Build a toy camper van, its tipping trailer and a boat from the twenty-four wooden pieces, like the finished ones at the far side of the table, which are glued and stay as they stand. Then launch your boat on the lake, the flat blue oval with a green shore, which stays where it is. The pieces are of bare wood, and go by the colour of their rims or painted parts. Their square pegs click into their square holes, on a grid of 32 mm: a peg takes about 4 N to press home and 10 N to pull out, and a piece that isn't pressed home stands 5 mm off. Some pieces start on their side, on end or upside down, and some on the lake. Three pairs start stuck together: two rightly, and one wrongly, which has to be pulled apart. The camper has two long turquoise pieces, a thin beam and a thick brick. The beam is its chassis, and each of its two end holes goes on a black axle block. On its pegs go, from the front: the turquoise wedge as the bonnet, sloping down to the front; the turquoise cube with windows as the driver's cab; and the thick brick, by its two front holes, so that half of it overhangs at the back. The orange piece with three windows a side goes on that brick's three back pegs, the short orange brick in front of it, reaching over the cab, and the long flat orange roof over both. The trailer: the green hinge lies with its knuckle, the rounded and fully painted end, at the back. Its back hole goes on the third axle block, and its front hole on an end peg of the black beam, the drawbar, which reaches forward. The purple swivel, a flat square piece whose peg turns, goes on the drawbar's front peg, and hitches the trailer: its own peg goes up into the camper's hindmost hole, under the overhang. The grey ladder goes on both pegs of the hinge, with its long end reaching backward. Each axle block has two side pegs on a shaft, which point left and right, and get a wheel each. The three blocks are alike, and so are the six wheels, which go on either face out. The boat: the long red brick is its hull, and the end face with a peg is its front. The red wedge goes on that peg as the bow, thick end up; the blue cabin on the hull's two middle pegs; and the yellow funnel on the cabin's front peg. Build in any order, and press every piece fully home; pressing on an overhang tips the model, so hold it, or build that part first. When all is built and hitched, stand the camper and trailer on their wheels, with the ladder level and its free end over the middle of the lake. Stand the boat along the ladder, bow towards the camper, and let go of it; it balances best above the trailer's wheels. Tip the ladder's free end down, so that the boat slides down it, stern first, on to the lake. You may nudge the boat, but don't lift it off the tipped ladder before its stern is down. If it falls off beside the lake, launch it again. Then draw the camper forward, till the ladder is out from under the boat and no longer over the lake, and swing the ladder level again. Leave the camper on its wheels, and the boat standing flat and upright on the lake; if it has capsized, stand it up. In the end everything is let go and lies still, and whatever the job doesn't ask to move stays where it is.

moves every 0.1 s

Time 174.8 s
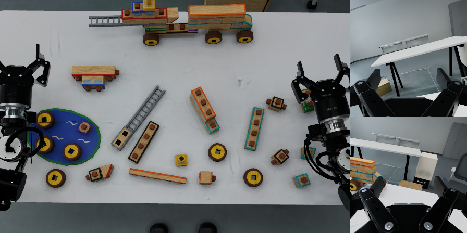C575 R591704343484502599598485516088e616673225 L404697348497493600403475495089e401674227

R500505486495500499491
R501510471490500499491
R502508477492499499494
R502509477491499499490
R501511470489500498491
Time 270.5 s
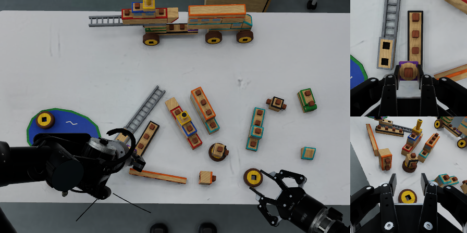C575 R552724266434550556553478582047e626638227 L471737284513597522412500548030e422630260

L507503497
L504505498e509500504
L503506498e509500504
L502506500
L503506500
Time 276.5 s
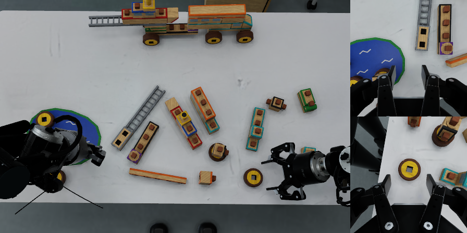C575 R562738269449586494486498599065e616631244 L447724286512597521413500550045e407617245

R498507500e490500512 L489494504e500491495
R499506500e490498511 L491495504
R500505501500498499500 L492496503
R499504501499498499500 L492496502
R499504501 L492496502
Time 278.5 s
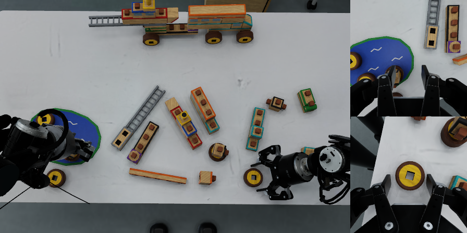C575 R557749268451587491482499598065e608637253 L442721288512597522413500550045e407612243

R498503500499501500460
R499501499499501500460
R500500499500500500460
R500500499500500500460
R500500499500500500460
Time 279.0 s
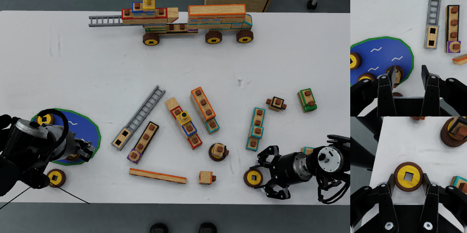C575 R557749269451587491483500598051e608637253 L442721288512597522413500549045e407612243

R500500499500500500460
R499485500
R498469501
R484462514500503500490
R470464524500505500490
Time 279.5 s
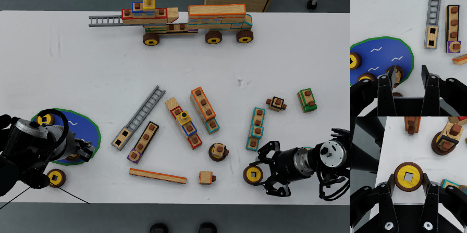C575 R553738272451587492487501599051e608630252 L442721288512597522413500549045e407612243

R466473525501504501490
R469482521501503500490e481489512
R474487518500503500490e481491512
R482491514501502500490
R486494512501502500490
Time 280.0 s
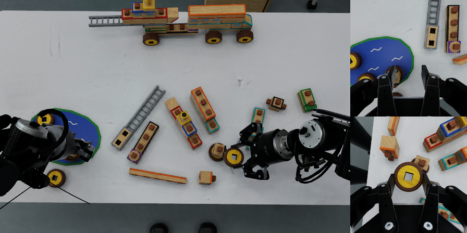C575 R540730281450587496493501600051e601626256 L442721288512597522413500549045e407612243

R485494512
R486493511501502500490
R488495508
R491496507
R494500505
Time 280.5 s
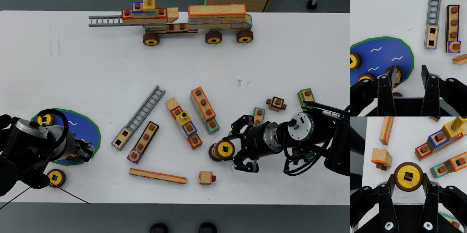C575 R535728285450587498496500600051e598626258 L442721288512597522413500549045e407612243

R496504504500501500490e491500505
R496506503e491501505
R497506503
R496506503
R497505501
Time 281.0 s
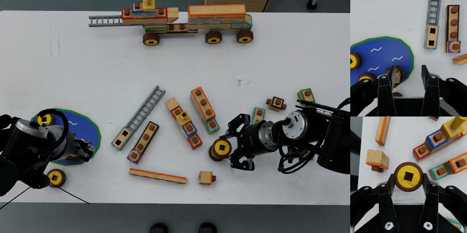C575 R533731286450587498497500600051e595627260 L442721288512597522413500549045e407612243

R499502501
R499499501
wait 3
R500500500500502500490
hold
R500502500
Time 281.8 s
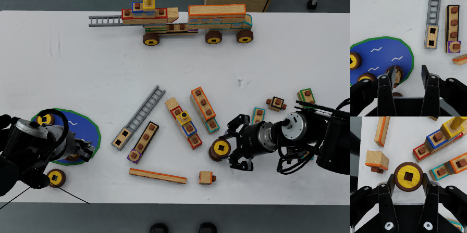C575 R533731286450587499498500600051e595627260 L442721288512597522413500549045e407612243

R500504501
R500505501
R500505500
R500505500
R501505500
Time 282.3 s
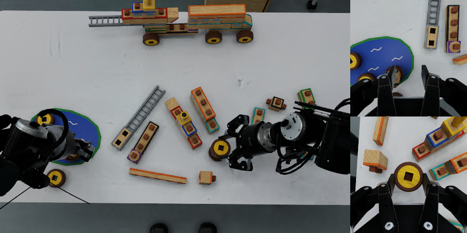C575 R533733286450587499498500600051e595628261 L442721288512597522413500549045e407612243

R501504500
R501502500
hold
hold
R500504500
R501507500
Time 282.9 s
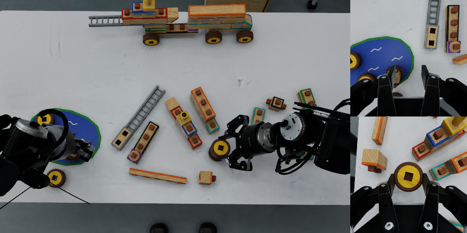C575 R533734287450586499498500600051e594629261 L442721288512597522413500549045e407612243

R502507499
R503507498
R503505498
R502503499
R502503499
R502503499
R502503499
R502503499
R502503499
R502503499
R502503499
R502503499
R503503499
R502503499
R502503499
R503489499501500498490
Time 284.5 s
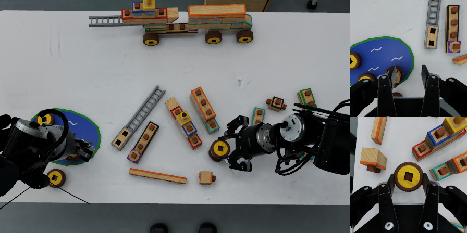C575 R533735286450587499498500600051e594629261 L442721288512597522413500549045e407612243

R503475499502499498490
R502477500507493498490
R503489499511489496490
R503496497512488495490
R503498498512487495490
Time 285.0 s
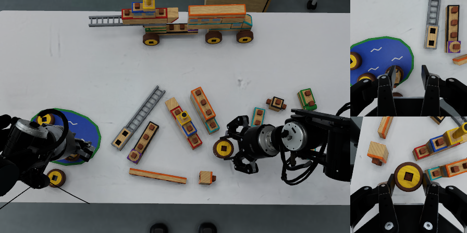C575 R534728286456589506481484597051e595621259 L442721288512597522413500549045e407612243

R504499498512487495490
R503500497512487495490
R502501496511487495490
R502502496511487495490
R503502497512487495490
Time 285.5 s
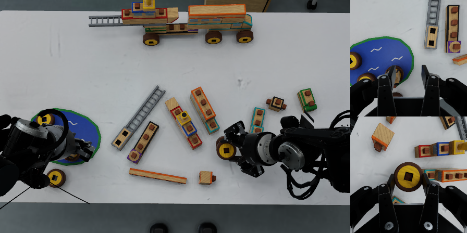C575 R536728285462591516456467583051e593618259 L442721288512597522413500549045e407612243

R503502496512487495490
R503503496512487495490
R502503496511487495490
R503503496511487495490
R503503497512487495490
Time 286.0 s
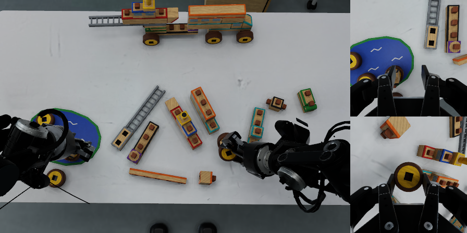C575 R537729285465589528434455560051e590617260 L442721288512597522413500549045e407612243

R503504496512488495490
R502504496512487496490
R502504495511487495490
R504505495511487495490
R502504495511487495490e494507505
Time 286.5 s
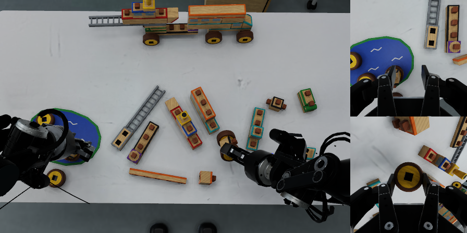C575 R538730285464585540418451531051e586619262 L442721288512597522413500549045e407612243

R504505494511488495490
R503505494511487495490
R504505494511487495490
R502504495511487495490
R503505495511487495490
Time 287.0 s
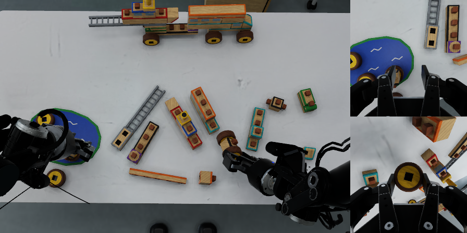C575 R539732283461578548410456498051e584624264 L442721288512597522413500549045e407612243

R502505495511486495490
R507504499513490495490e562535480
R508502502515490496490e549532480
R509503501515489495490e533526484
R509505499513489495490
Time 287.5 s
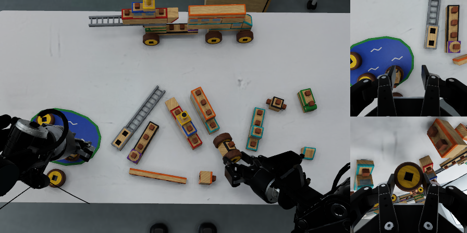C575 R540733282454570555411468467051e601636258 L442721288512597522413500549045e407612243

R507506497511489495490
R506505498511488495490
R506505498511488495490
R506505498512489495490e510512492
R506505497512489495490e511512491
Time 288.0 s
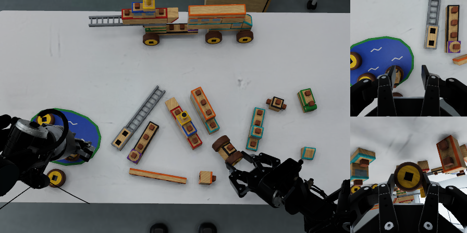C575 R541735280446561558421487441051e605642255 L442721288512597522413500549045e407612243

R506505498511489495490
R506505498511488495490
R505506497512487495490e511511489
R504507497512488495490e515512486
R508507500512490495490
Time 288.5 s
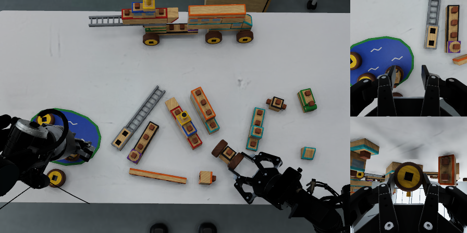C575 R542737279437553557437509423051e609647251 L442721288512597522413500549045e407612243

R506507498511488495490
R505509498511488495490e510511488
R504510498511489495490e511513485
R506507499506495497490
R503506500
